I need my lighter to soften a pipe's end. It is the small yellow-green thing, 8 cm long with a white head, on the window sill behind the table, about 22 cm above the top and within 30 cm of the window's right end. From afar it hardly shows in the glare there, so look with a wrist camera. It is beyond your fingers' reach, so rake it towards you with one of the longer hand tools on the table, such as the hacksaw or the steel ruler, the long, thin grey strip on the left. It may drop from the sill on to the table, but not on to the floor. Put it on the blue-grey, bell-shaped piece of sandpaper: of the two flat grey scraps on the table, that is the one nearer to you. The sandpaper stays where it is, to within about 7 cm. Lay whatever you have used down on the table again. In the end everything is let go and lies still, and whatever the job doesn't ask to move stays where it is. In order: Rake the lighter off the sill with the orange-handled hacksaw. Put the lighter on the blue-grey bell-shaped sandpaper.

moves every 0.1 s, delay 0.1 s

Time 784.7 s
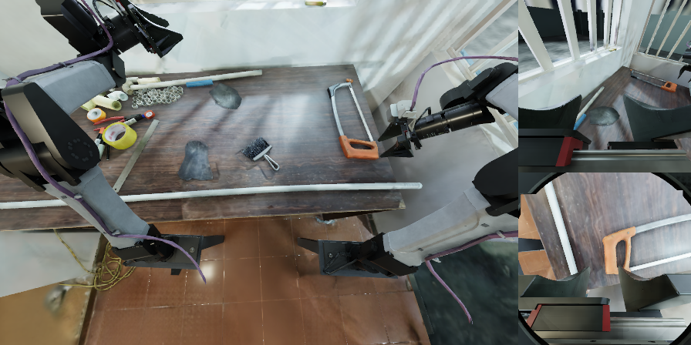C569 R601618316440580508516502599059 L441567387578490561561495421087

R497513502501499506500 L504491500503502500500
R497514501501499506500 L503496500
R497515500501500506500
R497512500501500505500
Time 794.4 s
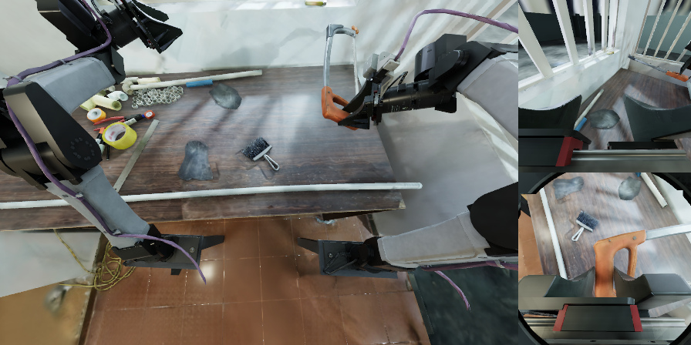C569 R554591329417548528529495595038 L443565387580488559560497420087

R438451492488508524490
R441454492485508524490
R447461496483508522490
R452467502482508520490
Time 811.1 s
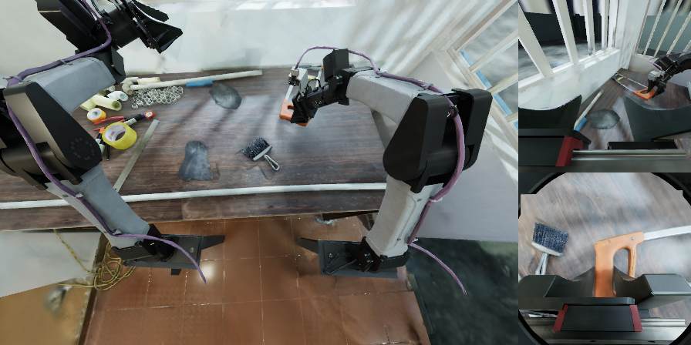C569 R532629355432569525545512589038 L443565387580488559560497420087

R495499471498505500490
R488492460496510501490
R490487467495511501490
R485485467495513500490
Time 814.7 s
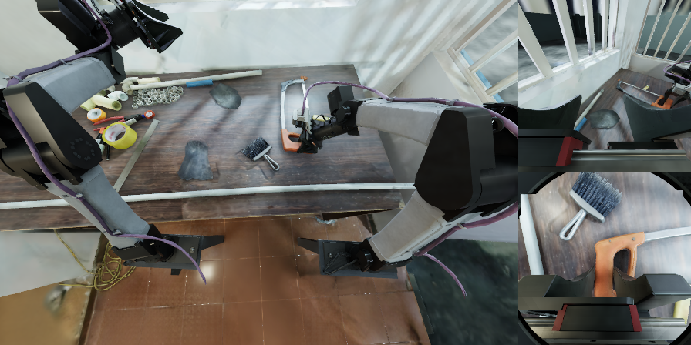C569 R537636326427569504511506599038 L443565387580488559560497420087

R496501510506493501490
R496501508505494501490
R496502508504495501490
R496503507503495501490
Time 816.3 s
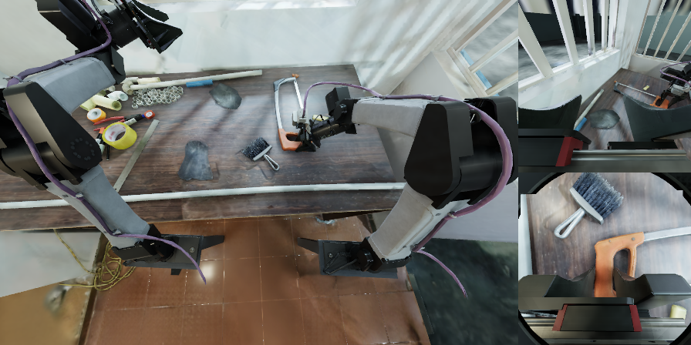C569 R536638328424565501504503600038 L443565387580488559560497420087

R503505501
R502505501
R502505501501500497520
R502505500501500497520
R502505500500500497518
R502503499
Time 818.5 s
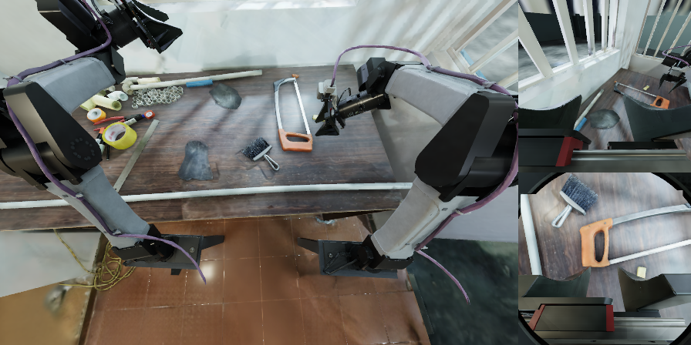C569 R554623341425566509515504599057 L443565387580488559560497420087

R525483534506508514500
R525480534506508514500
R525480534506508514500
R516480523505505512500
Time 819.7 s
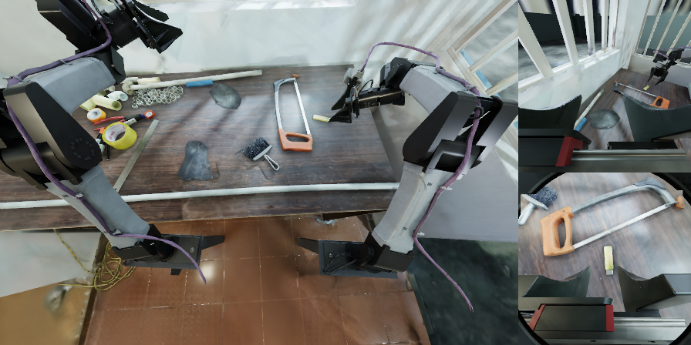C569 R571628359419555523530504595057 L443565387580488559560497420087

R504488509504503507500
R505488509504503507500
R505488507503503507500
R504488505503502507500
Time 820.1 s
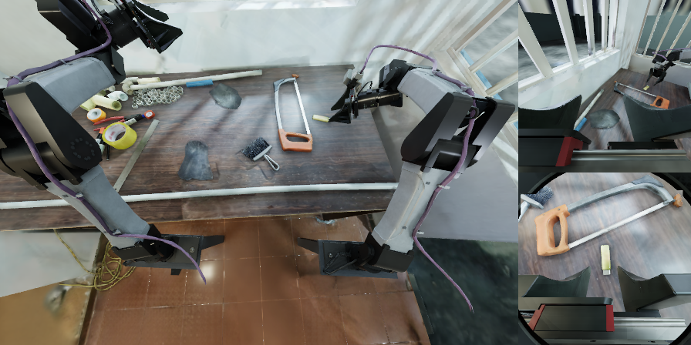C569 R572630360419554525531503595057 L443565387580488559560497420087

R503486505503502507500
R501483505503501507500
R501482505504501507500
R501482504504501506500
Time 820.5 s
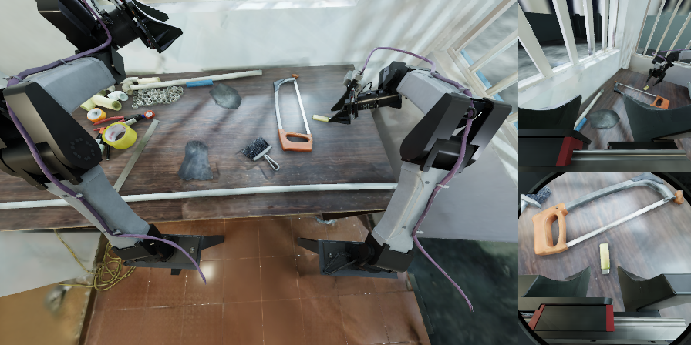C569 R572631361419553525531503595057 L443565387580488559560497420087

R501482503503501506500
R501484503503501505500
R500486503503501504500
R499489502502501503500
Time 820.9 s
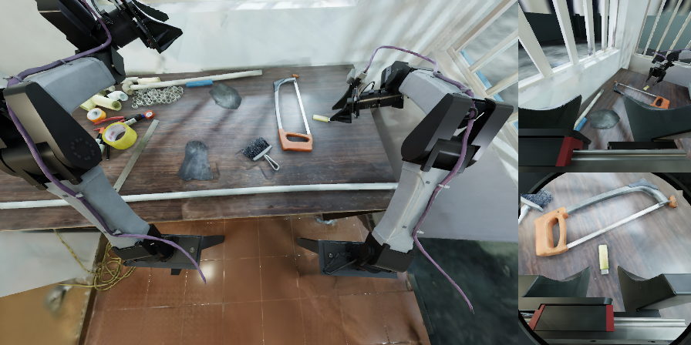C569 R573629361417549526532503595057 L443565387580488559560497420087

R499491501
R500493500
R500494500
R501494500
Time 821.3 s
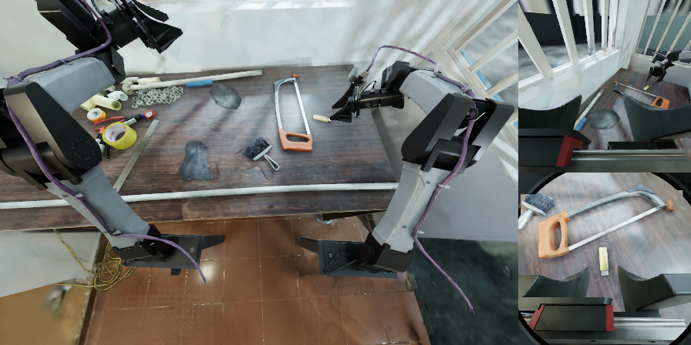C569 R572629362416547527533504594057 L443565387580488559560497420087

R501495499
R500497499
hold
R500502498
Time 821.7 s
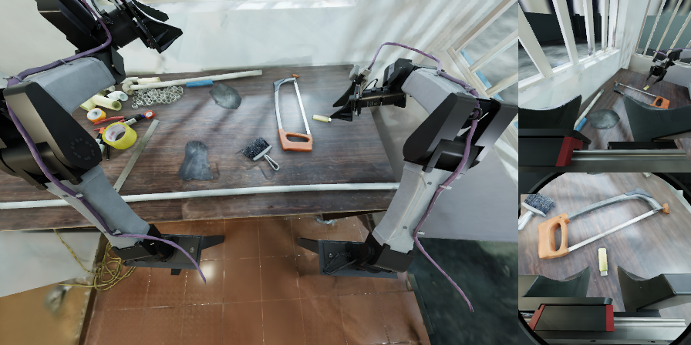C569 R572627362416547528533502594057 L443565387580488559560497420087

R500502499
hold
hold
hold
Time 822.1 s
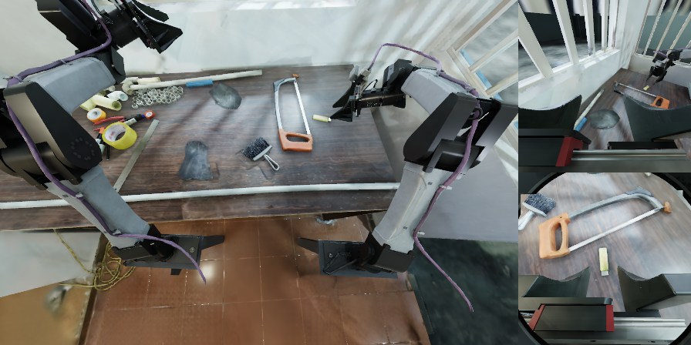C569 R572627361416547528533503594057 L443565387580488559560497420087

R493509502
R488516504
R483520501
R481519499496499500500
R482515498496499500500
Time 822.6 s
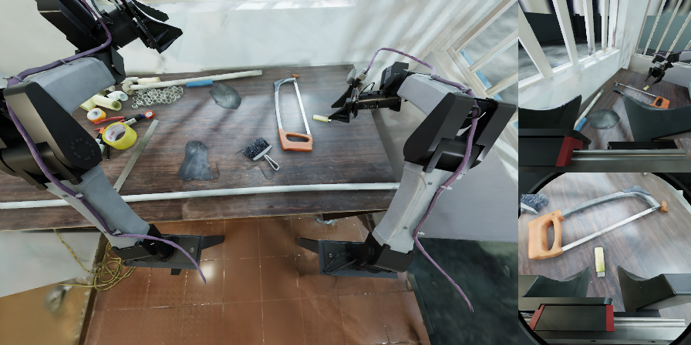C569 R571631363417547530534500594057 L443565387580488559560497420087

R486515498496499500500
R490517497496499500500
R492517498497499499500
R491520497497499499500
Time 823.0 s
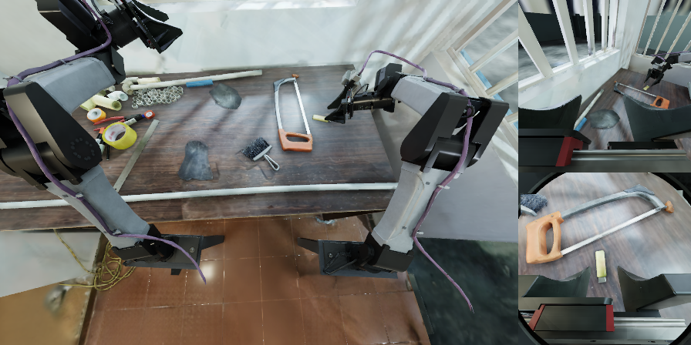C569 R569632364417547530534500594057 L443565387580488559560497420087

R490523496496499500500
R490523496496499500500
R491521497496499500500
R491520496495499500500
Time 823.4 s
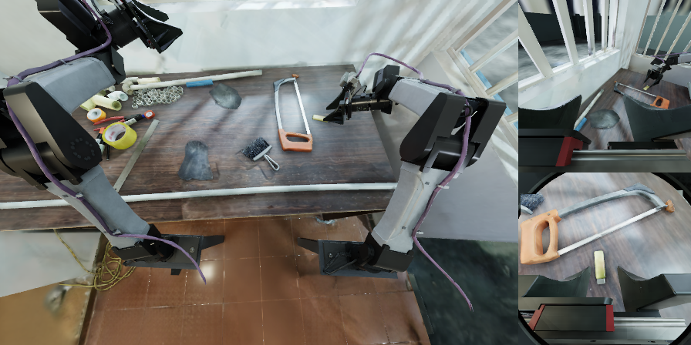C569 R568634364417547531534499594057 L443565387580488559560497420087

R492519495495498500500
R492519495496498500500
R492519496496498500500
R493519496496498500500
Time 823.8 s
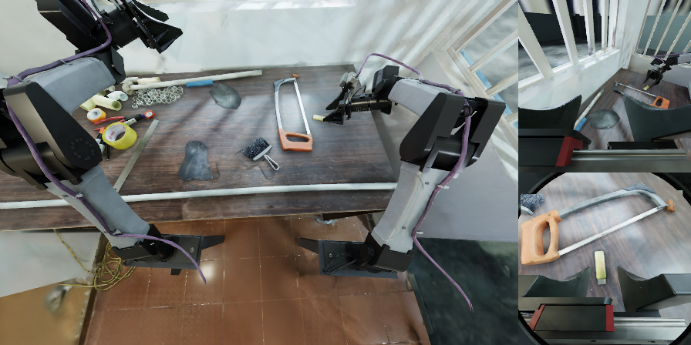C569 R568634364417547530534500594057 L443565387580488559560497420087

R494519497497499500500
R496515498
R499508499
R500504498
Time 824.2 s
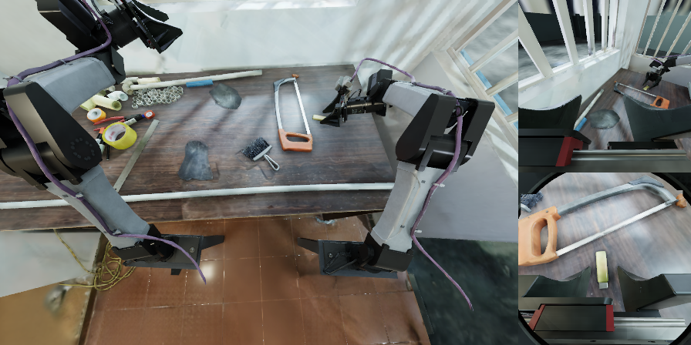C569 R566638364417548528533502594057 L443565387580488559560497420087

R500503498
R500503499
hold
hold
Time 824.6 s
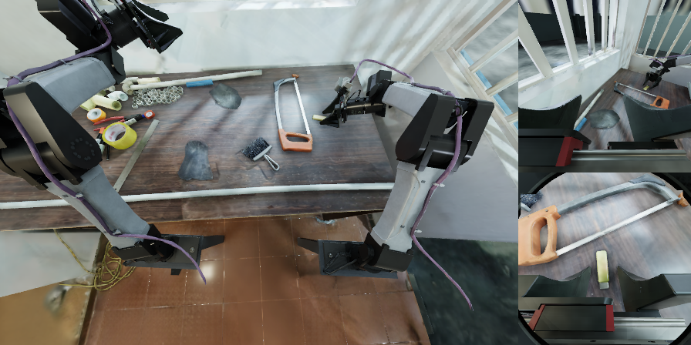C569 R566639363417548528533502594057 L443565387580488559560497420087

hold
R500501499499500500460
R500501499499500500460
R500501499499500500460
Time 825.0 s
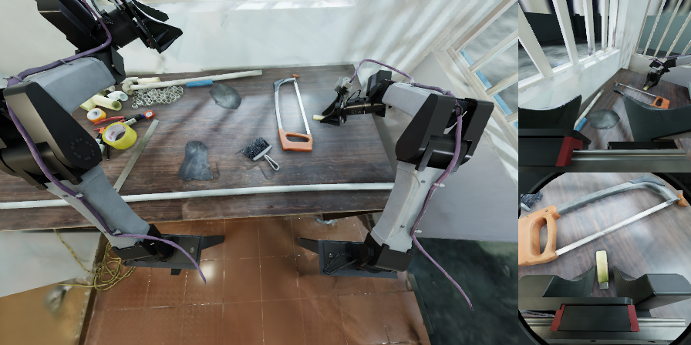C569 R566639363417548528533502594022 L443565387580488559560497420087

R500500499499500500478
R500500499499500500479
R500500500499500500479
hold
hold
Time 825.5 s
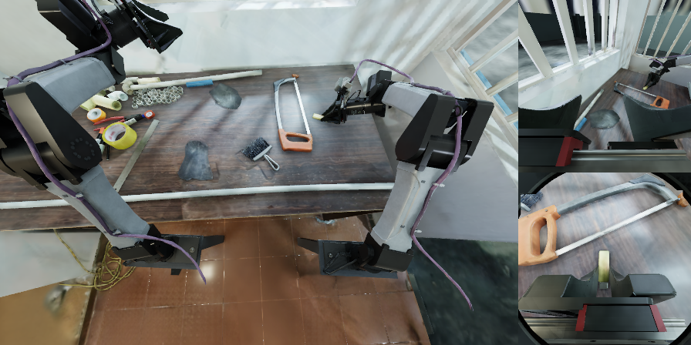C569 R566639363417548528533502594022 L443565387580488559560497420087

hold
hold
hold
hold
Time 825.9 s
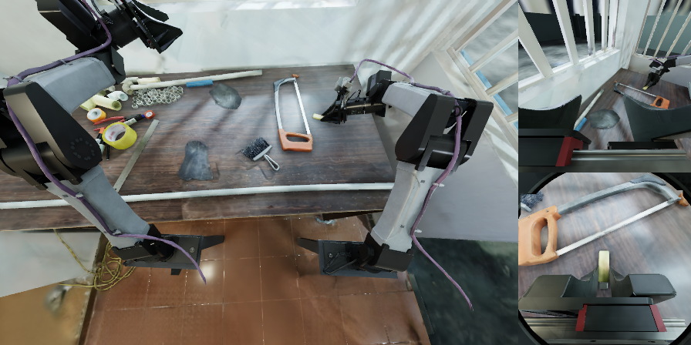C569 R566639363417548528533503594022 L443565387580488559560497420087

R501491501
R501482500
R493463499
R486445499504500499490
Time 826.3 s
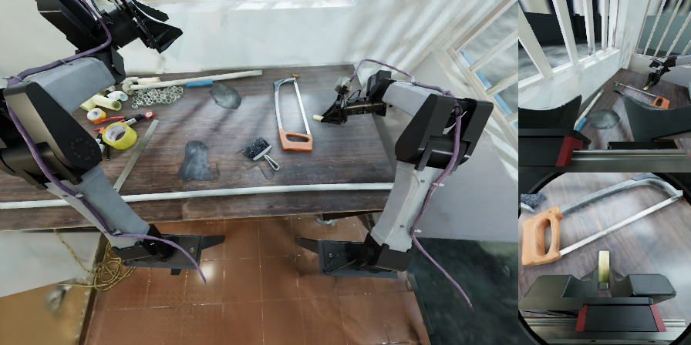C569 R566638362417549526533507594022 L443565387580488559560497420087

R470432493506500499490
R457421487508500500490
R466434489507500501490
R469455486503500501490
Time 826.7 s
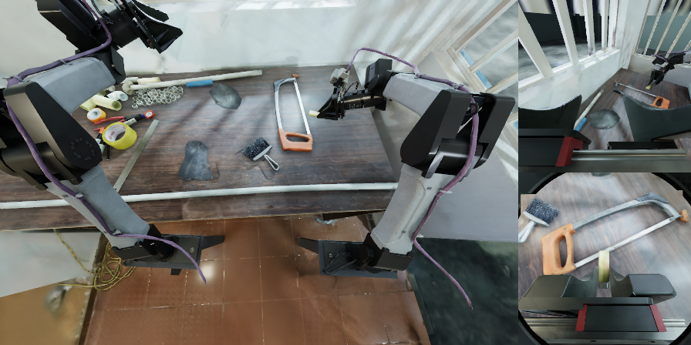C569 R554623359417549526531503595022 L443565387580488559560497420087

R469476483
R468484480
R462480478
R460474479
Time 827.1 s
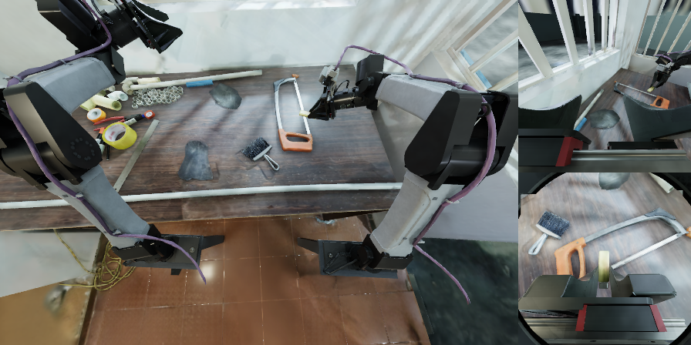C569 R544624354417550525531504595022 L443565387580488559560497420087

R462472479502501502490
R463475479
R464478479
R464479479
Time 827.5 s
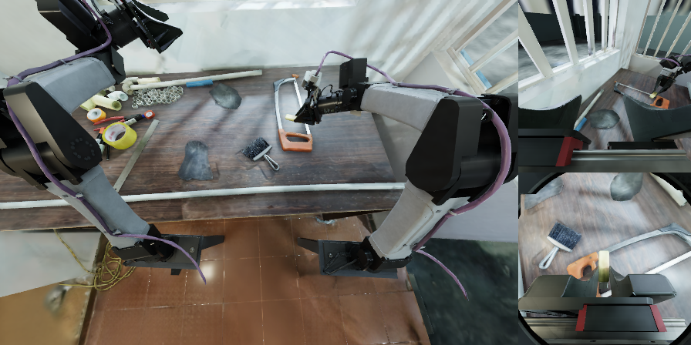C569 R530623348417550525530503595022 L443565387580488559560497420087

R464479479
R464479480
R465479481502502501490
R465479481
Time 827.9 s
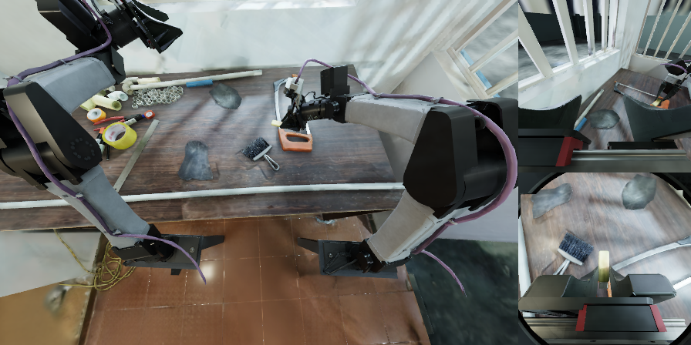C569 R517623342417550524529504595022 L443565387580488559560497420087

R465479481502502501490
R466478482503503501490
R465478482503503502490
R465478482503503502490
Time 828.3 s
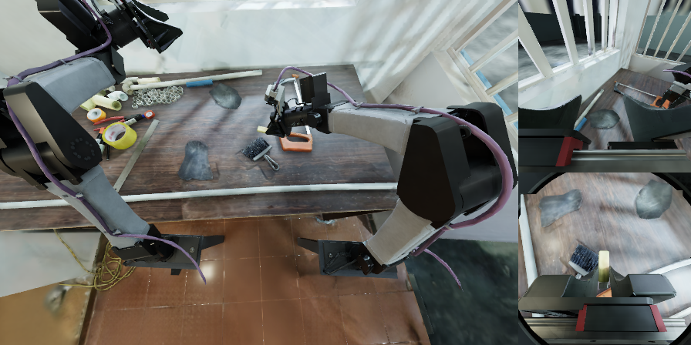C569 R503623336417551523529504596022 L443565387580488559560497420087

R467479483503503502490
R466479483503503502490
R466478484503503502490
R467479484503503502490
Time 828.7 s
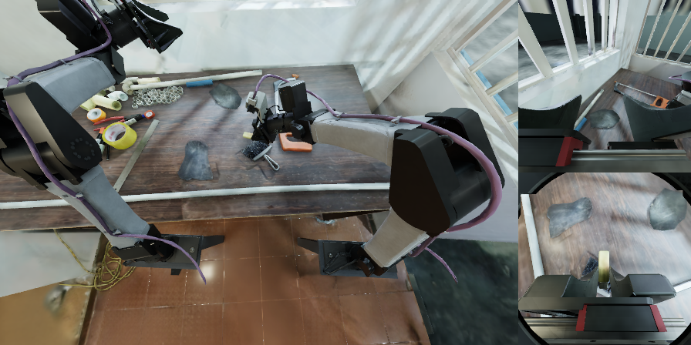C569 R490623329417551522528504596022 L443565387580488559560497420087

R466480485503503502490
R465480487504503502490
R464480489504503503490
R462480491504503503490
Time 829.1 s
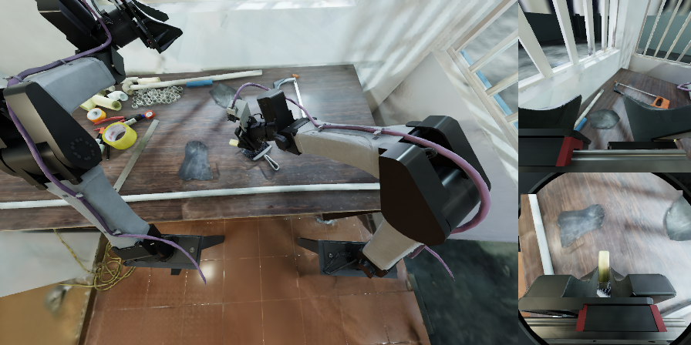C569 R478623322417552521527504596022 L443565387580488559560497420087

R460482492504503503490
R461485492503503503490
R461485492503503503490
R461484492503503503490
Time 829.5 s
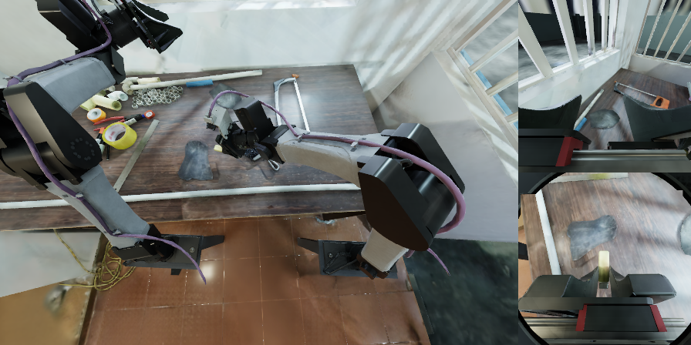C569 R465623316417552521527504596022 L443565387580488559560497420087

R461483492503503503490
R460485491503503503490
R462489491503503503490
R465492492503503503490
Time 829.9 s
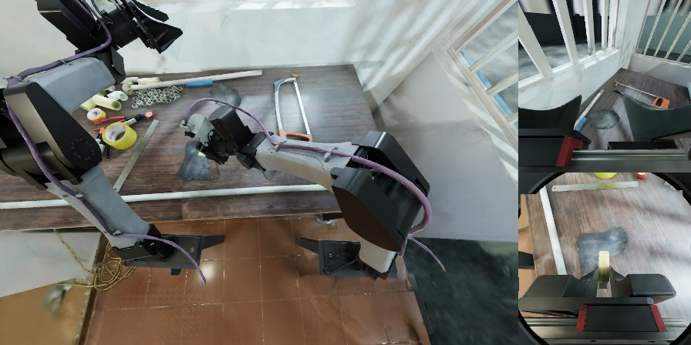C569 R452623310417552521526502597022 L443565387580488559560497420087

R477491497502503503490
R483493502502503503490
R486494505503503504490
R487496505503503504490
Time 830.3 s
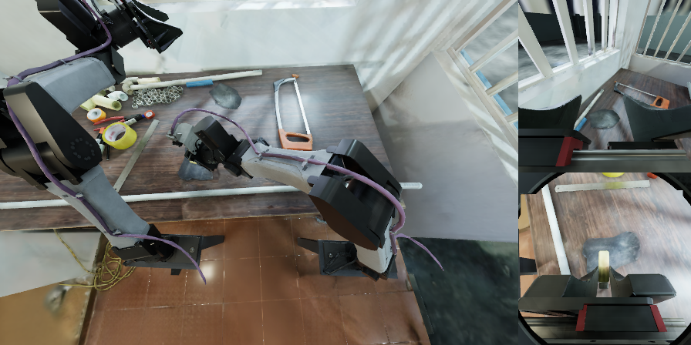C569 R446627308418553522527503596022 L443565387580488559560497420087

R488497502503502503490
R488494501503502504490
R488489503503502505490
R490487504503502505490
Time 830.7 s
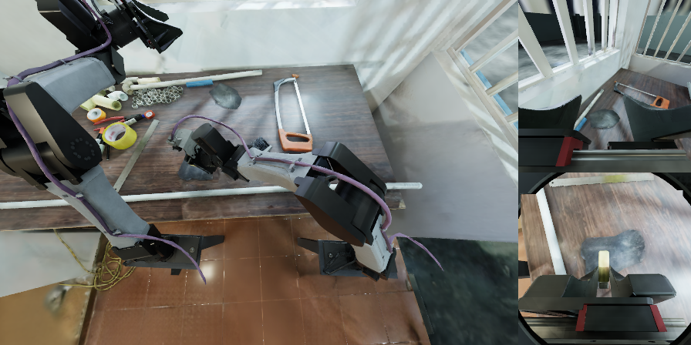C569 R444632307418553522528503596022 L443565387580488559560497420087

R490488504503501504490
R490489504503501504490
R490489503503501504490
R491486503503501504490
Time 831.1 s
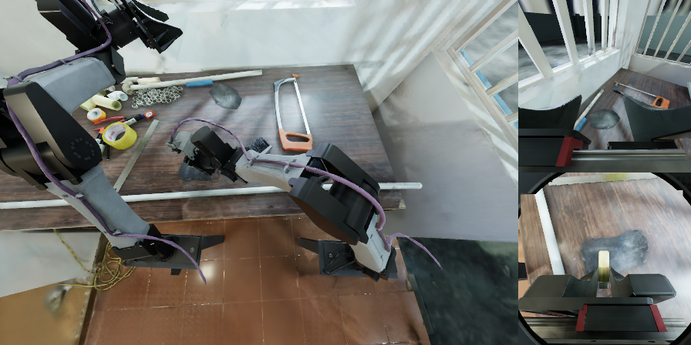C569 R443634306418553522528503596022 L443565387580488559560497420087

R492483504503501504490
R493480505503501505490
R493480506503501505490
R494481506503501505490
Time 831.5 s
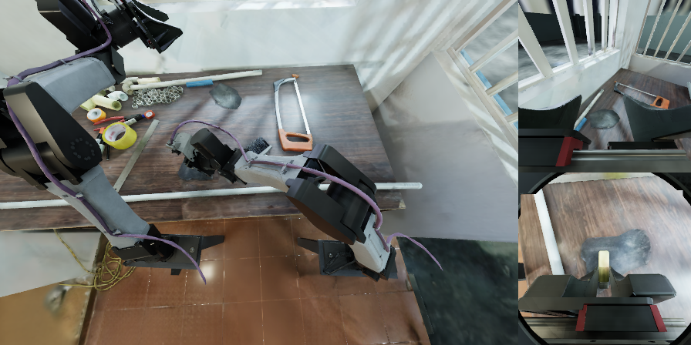C569 R442635306418553522528503596022 L443565387580488559560497420087

R494481506503501504490
R495483505503501504490
R497486503502501503490
R499490501
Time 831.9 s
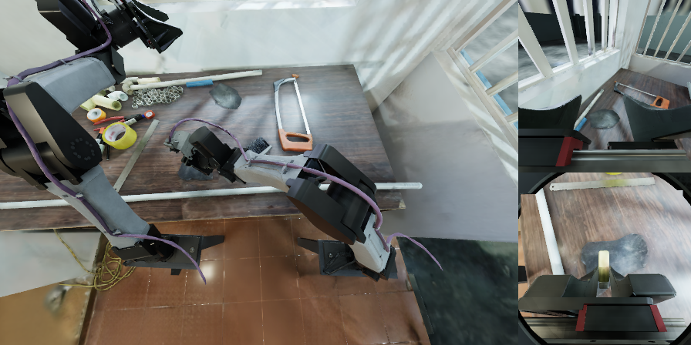C569 R441633307417551523528502596022 L443565387580488559560497420087

R499491501
R499491500
R499491500
R499492500
R499492500
R499492500
R499493500
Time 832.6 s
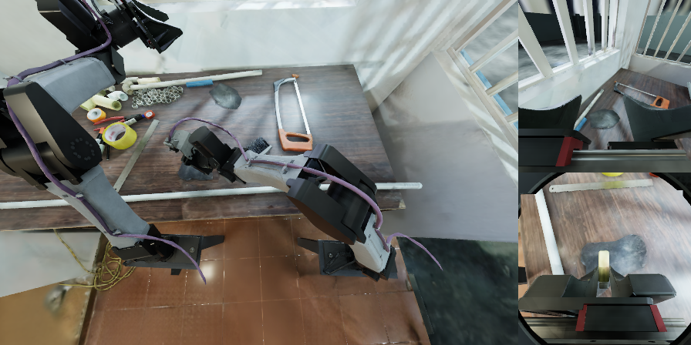C569 R441632307417550524529502596022 L443565387580488559560497420087

R500495500
hold
hold
R500502500
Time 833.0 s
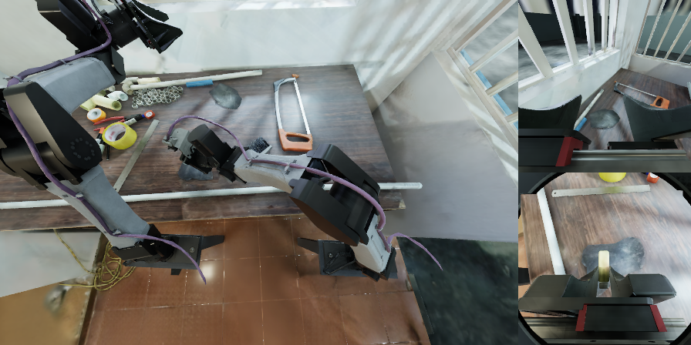C569 R441630307416549524529501596022 L443565387580488559560497420087

R500502500
R500502500
R500502500
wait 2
R500505500
R500508501
R500510501
R500514501
R500518501
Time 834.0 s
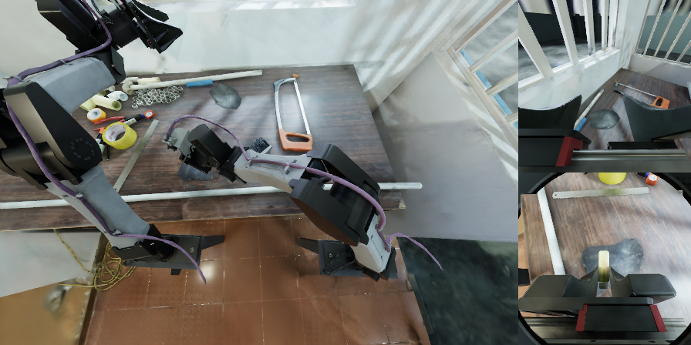C569 R440629308416548525529501596022 L443565387580488559560497420087

R501523500
R501527500499500497490
R502531500498500496490
R503535500498500496490
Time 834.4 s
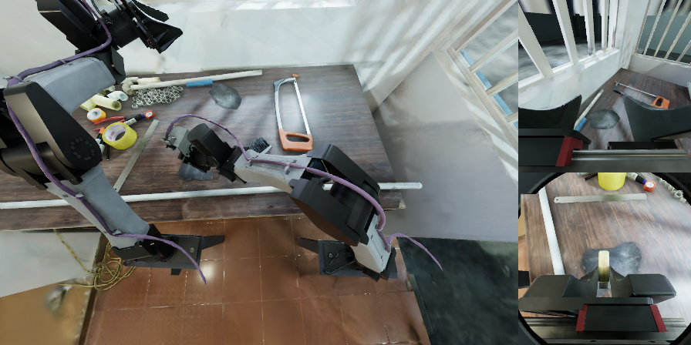C569 R439628308415546525529500596022 L443565387580488559560497420087

R502537500498500496490
R503537500498500496490
R503537499497500495490
R504537499497500495490
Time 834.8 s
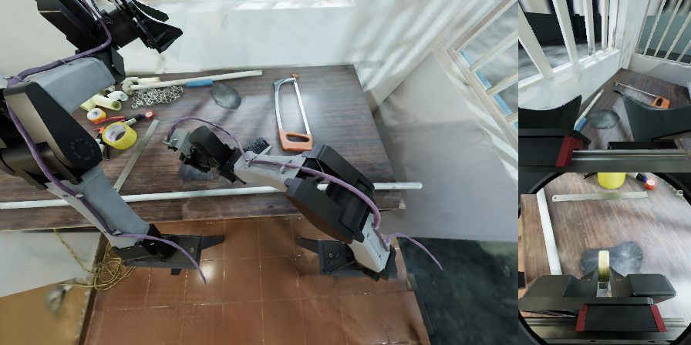C569 R439631309415546525529500596022 L443565387580488559560497420087

R504536499498500496490
R504535499498500496490
R505537499498500496490
R505539498497500495490
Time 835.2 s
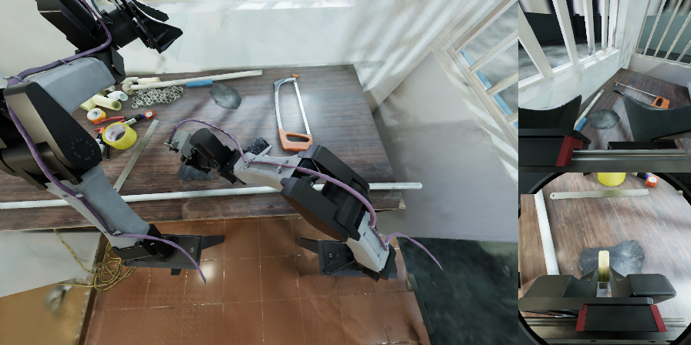C569 R438633309414545526529500596022 L443565387580488559560497420087

R506541497497500494490
R507541497497500495490
R506539498497500495490
R507539497497500495490
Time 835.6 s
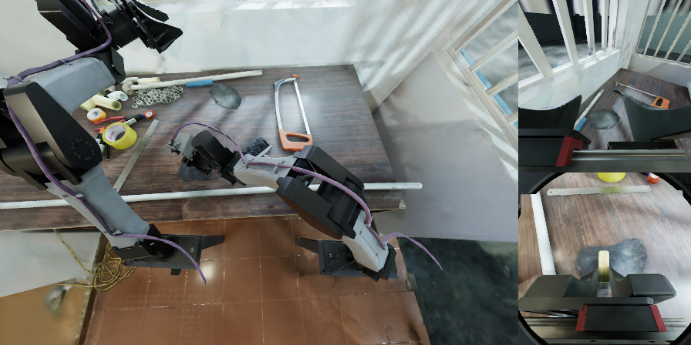C569 R438636309414545526529500596022 L443565387580488559560497420087

R507540497497500495490
R507541497497500495490
R508542496497500494490
R508542496497500494490
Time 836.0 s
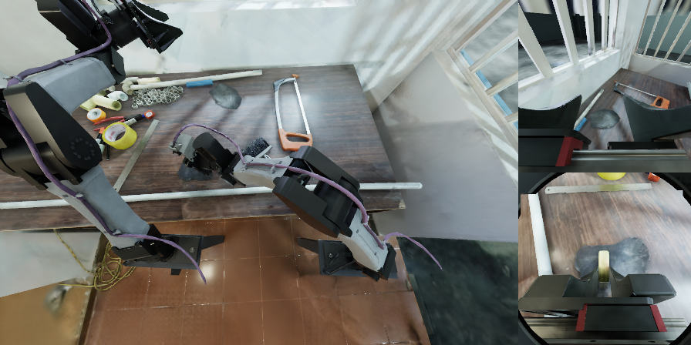C569 R438638309414544526529500596022 L443565387580488559560497420087

R509545496497500494490
R500500500500500500490
R500500500
hold
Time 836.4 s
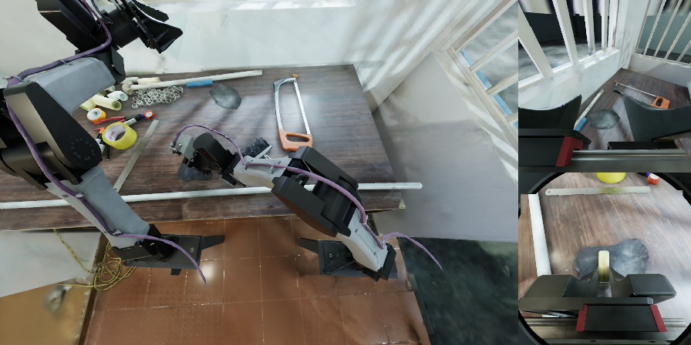C569 R437638310414543526529499596022 L443565387580488559560497420087

R501502500
R500501500
R501501500
R501500500500500500522
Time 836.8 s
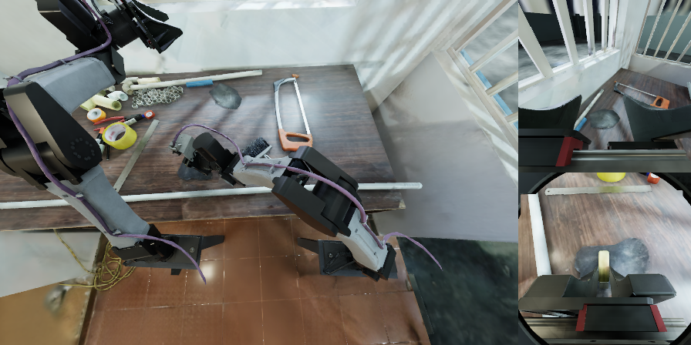C569 R437638310414544526529500596022 L443565387580488559560497420087

R500500500500500500522
R501501500500500500519
R501500500
hold
